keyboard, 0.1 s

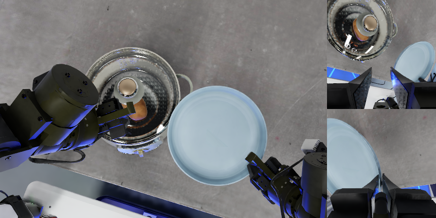R 176 572 5, -27 88 39, 67 46 -58, 4. L -81 500 80, 42 89 20, 87 -46 20, 33. Camera 799, 0 98 21, 100 0 0

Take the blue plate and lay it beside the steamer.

R> a12 r2 w6 x4 L> x1
